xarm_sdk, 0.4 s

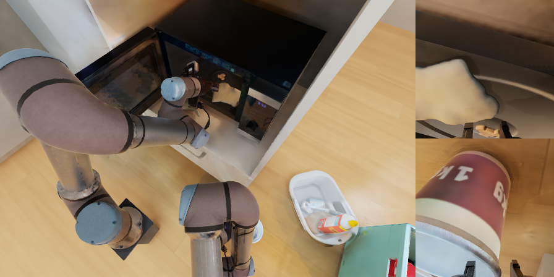R 336 -77 35, 73 -28 -62, 14 95 -26, 37. L 688 364 425, 81 -1 -59, -14 97 -20, 29. Camera 152 7 1094, 38 28 -88, 59 -81 0
right.set_servo_cartesian([335.7, -76.9, 35.3, -157.3, 47.5, -171.3])
right.set_gripper_position(362)
left.set_servo_cartesian([687.7, 364.3, 424.6, -161.0, 51.5, -156.7])
left.set_gripper_position(277)

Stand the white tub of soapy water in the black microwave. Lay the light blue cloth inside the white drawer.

right.set_servo_cartesian([338.3, -78.7, 28.9, -157.3, 47.5, -171.3])
right.set_gripper_position(0)
left.set_servo_cartesian([695.5, 365.3, 406.2, -161.1, 51.5, -156.8])
left.set_gripper_position(274)
